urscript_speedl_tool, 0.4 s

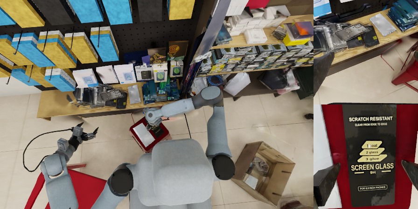R -36 1169 259, -1 100 0, 80 1 60, 85. L -425 923 213, 22 59 78, 96 3 -30, 101. Camera 1445, -1 94 35, 100 1 0

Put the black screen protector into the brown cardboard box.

speedl(in_tool([-0.002, 0.003, 0.008, 0.00, 0.00, 0.00]), a=5) # right
rq_move(45) # right
speedl(in_tool([0.000, 0.000, 0.000, 0.00, 0.00, 0.00]), a=5) # left
rq_move(0) # left
